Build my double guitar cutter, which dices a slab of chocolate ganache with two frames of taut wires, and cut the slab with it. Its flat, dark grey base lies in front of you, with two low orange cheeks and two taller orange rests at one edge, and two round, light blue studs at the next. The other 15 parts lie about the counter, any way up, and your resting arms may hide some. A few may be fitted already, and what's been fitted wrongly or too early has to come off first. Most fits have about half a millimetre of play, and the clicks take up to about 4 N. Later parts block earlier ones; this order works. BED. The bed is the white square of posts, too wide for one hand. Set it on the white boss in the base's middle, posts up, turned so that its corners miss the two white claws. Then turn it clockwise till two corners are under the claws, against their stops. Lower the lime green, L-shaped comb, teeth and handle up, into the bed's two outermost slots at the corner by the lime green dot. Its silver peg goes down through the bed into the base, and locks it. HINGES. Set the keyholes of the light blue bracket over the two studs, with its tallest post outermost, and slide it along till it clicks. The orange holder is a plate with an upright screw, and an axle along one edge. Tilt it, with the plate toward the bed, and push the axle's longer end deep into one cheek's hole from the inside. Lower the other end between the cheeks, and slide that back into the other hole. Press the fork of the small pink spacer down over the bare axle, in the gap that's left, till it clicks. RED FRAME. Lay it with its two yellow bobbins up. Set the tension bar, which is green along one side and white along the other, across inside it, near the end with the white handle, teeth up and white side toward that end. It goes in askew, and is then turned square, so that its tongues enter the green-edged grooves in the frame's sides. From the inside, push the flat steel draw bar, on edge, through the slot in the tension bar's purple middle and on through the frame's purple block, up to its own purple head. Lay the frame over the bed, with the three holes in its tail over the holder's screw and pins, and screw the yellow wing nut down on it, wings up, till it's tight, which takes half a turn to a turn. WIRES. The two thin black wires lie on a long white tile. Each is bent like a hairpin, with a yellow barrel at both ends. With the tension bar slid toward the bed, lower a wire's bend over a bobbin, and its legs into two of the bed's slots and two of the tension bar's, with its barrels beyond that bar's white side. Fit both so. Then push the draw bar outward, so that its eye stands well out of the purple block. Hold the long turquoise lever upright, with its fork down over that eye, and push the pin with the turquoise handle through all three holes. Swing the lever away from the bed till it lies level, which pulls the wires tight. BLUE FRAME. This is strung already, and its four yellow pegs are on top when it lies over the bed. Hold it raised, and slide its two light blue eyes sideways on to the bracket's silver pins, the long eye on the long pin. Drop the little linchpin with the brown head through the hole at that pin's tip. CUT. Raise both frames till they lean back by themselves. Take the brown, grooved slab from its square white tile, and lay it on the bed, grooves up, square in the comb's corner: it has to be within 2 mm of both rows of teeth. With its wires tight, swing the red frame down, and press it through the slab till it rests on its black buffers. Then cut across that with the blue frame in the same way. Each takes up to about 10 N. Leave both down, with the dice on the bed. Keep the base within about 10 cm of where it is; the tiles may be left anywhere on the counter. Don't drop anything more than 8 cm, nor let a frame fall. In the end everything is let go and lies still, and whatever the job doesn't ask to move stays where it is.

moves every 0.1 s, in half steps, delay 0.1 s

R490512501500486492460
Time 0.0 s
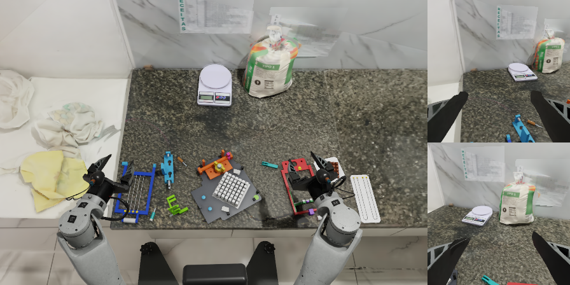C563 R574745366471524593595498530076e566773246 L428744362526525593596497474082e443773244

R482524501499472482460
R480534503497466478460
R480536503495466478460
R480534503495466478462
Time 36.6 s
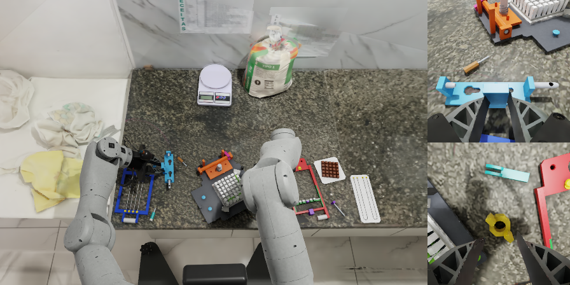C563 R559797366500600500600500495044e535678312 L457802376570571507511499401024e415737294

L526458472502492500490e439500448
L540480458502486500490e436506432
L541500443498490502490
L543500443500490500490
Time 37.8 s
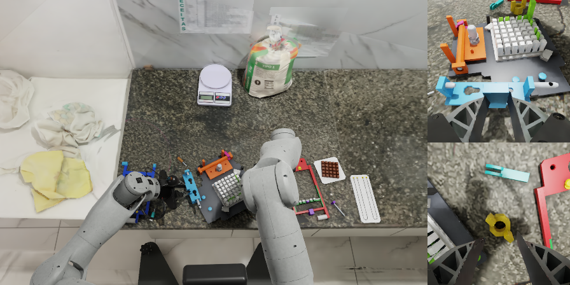C563 R559797366500600500600500495044e535678312 L484795351564571528539501408024e399744266

L547496451500490498490
L542496459500492498490
L536494466500492498490
L529494474500494498490
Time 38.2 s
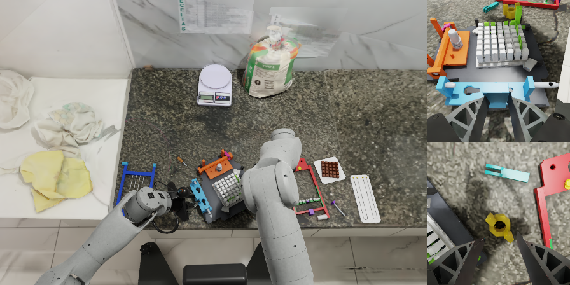C563 R559797366500600500600500495044e535678312 L492795343562571533546501411024e400747260

L525494478500496498490
L517496487
L515500491500498498490
L510504495
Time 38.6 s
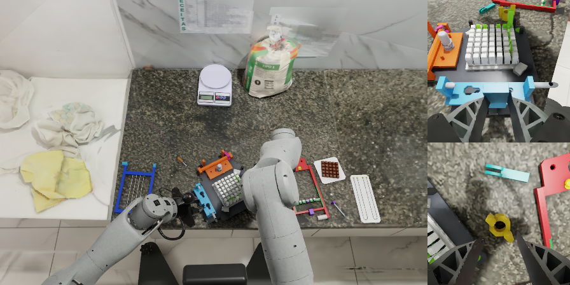C563 R559797366500600500600500495044e535678312 L495795339561571534548501412024e401750258

L510506493500498498490
L508508496
L510508493
L508508496500498498490
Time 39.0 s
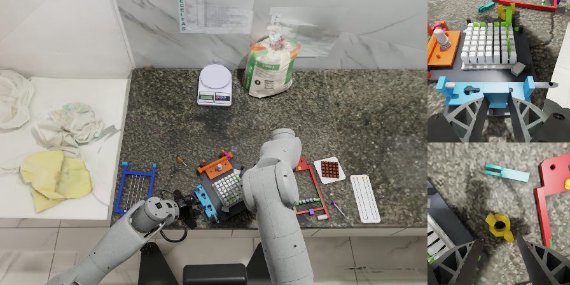C563 R559797366500600500600500495044e535678312 L496797338561571535549501413024e402751257

L506504498
L504500500e494492506
L502496502e492490508
L498498502
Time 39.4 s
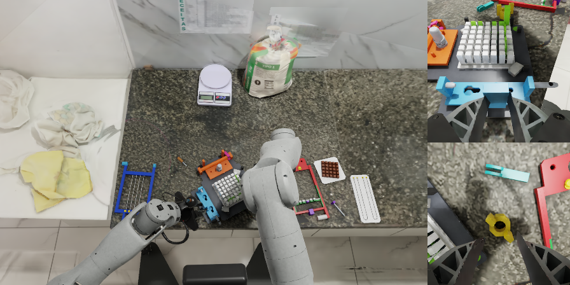C563 R559797366500600500600500495044e535678312 L497798337562571535549500413024e402751257

L498496502
L500496502
L500496502
hold
hold
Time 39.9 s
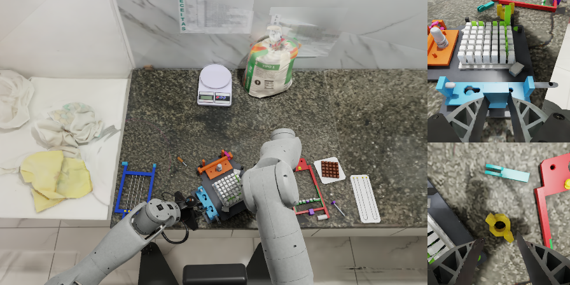C563 R559797366500600500600500495044e535678312 L497797338562571535549500413024e402750257

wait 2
L498502500
L496504500
L496508498
L498514498
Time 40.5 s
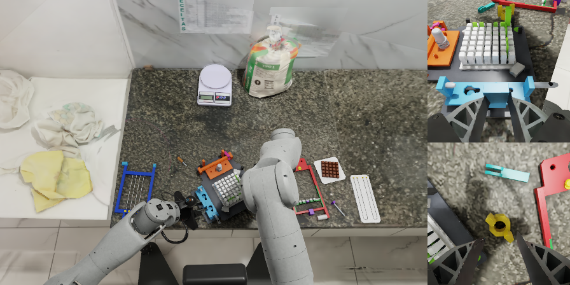C563 R559797366500600500600500495044e535678312 L497797338562570535549500413024e401750257

L500514498
L500514498
L502514498e496494506
L500516498e496494508
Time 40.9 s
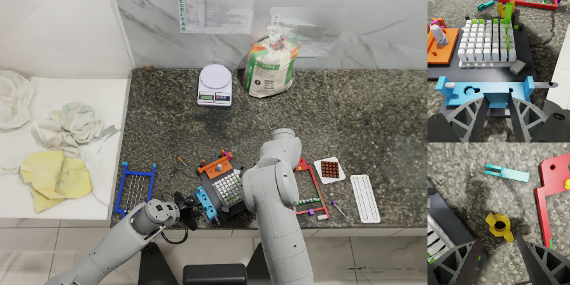C563 R559797366500600500600500495044e535678312 L497798338562570535549500413024e401750257

L496516498
L496516498
L496516496
L494516496
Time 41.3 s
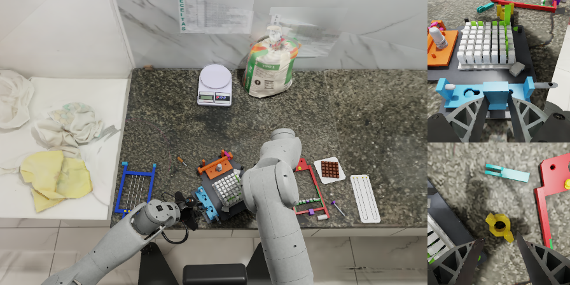C563 R559797366500600500600500495044e535678312 L498798338563569535549501413024e400749257

L494516496
L494516496
L494516496
L494516496
L494516496
L494516496
L494516496
L494516496
L494516496
L496506496500500498490
L496496496504500492490
L496498496502500494490
L496504494
L498504498
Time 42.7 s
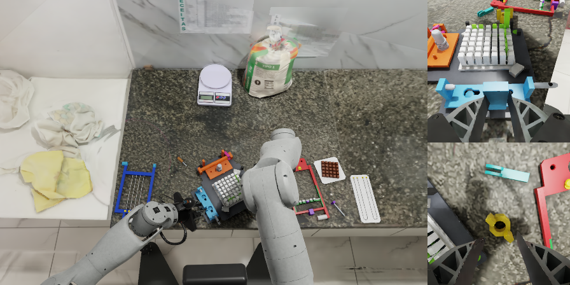C563 R559797366500600500600500495044e535678312 L497798338565567536549500413024e399748256

L496504500
L496504502
L498504502
hold
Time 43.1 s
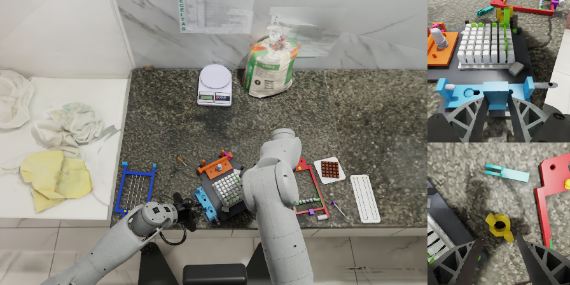C563 R559797366500600500600500495044e535678312 L497799338565567536549500413024e399748256

L502502502
L504502500
L504504498
L502508498
L500512498
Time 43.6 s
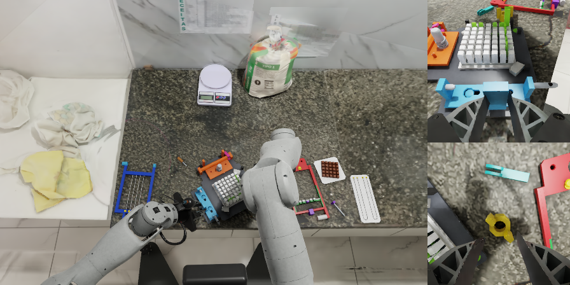C563 R559797366500600500600500495044e535678312 L497799338565567536549500413024e400748256

L500514498
L500510500
L500506500
hold
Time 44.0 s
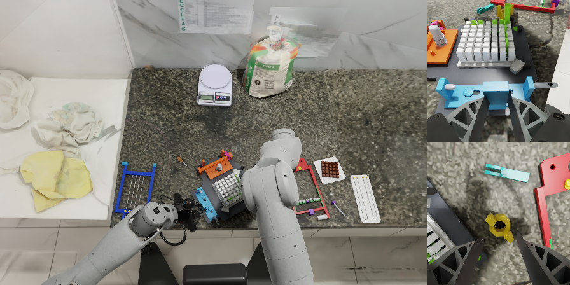C563 R559797366500600500600500495044e535678312 L497800338565567536549500413024e400748256

hold
L500502502
L498500504500498500490
L496500504
L494502504
L496500506
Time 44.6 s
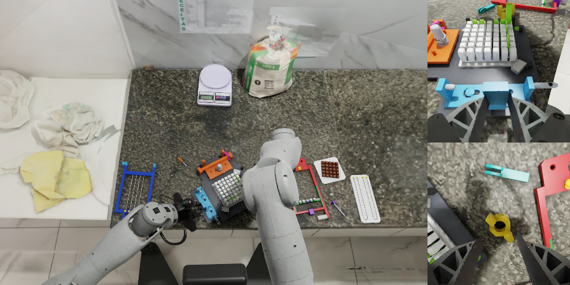C563 R559797366500600500600500495044e535678312 L496800338565566537549500413024e400749256

L496500508
L496500506
L494500502
L496500504
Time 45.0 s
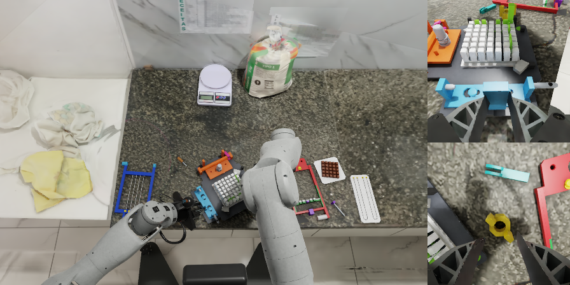C563 R559797366500600500600500495044e535678312 L496800339565566537549500413024e400749256

L498500506
L496500508
L493500510
L491500513
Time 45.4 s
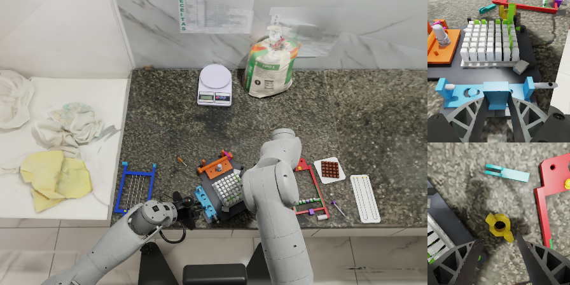C563 R559797366500600500600500495044e535678312 L496800339565567536549499413024e400748257

L489500515
L489500515
L491500515
L491500515
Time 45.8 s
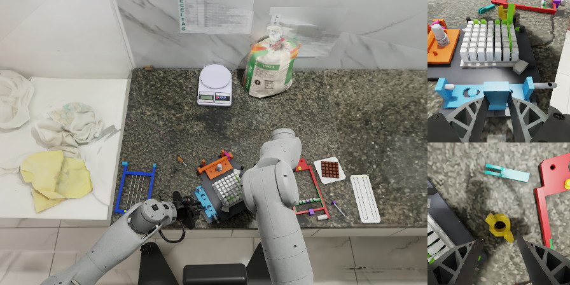C563 R559797366500600500600500495044e535678312 L496800339566566535548498412024e400748257

L491500515
L492500508
L496500504
L496500504
